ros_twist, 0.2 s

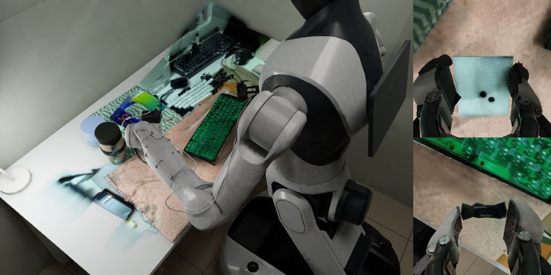R 259 -161 71, 43 25 -87, 60 -79 7, 49. L 432 203 71, 26 -42 -87, -83 -55 2, 59. Camera -203 769 1107, 38 -53 -76, -81 -59 0

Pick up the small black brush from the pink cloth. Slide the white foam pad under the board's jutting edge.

right_twist: {linear: {x: 0.045, y: 0.057, z: 0.040}, angular: {x: 0.23, y: -0.60, z: 0.10}}
right_gripper: {position: 0.039}
left_twist: {linear: {x: -0.026, y: -0.196, z: 0.035}, angular: {x: -0.14, y: -0.12, z: -0.73}}
left_gripper: {position: 0.049}
